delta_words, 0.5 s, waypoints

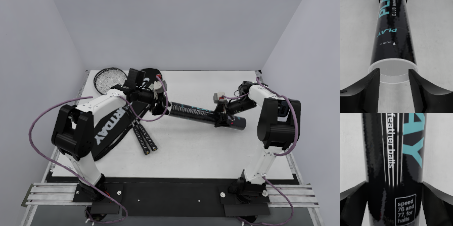R 219 764 492, -81 59 1, 1 -1 100, 68. L -14 676 498, 93 36 -3, -1 -5 -100, 44. Camera 854, -1 82 57, 100 1 0

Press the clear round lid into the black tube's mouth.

R right 5 down 1 cw 1 tipright 1 close 28 L left 36 up 11 near 1 tipaway 1 ccw 1 tipleft 1
